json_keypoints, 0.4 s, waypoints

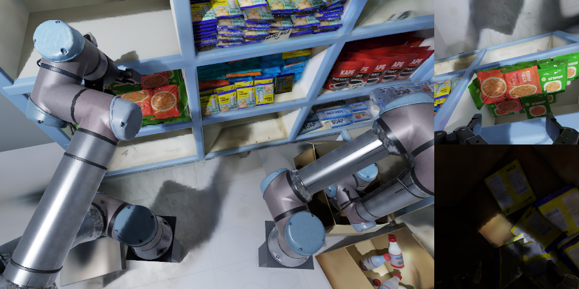R 271 -600 157, 5 -22 -97, 60 78 -15, 87. L 376 315 753, 48 1 -88, -1 100 1, 88. Camera -155 -2 1346, 48 3 -87, 5 -100 0
{"right": {"points": [264.5, -573.1, 273.8, 238.5, -641.9, 164.9, 303.0, -557.8, 149.1]}, "left": {"points": [317.9, 314.2, 857.9, 375.2, 369.1, 753.0, 376.2, 261.6, 752.4]}}

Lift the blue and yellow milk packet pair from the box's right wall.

{"right": {"points": [264.5, -573.0, 272.9, 239.0, -640.6, 163.9, 301.4, -559.2, 148.2]}}
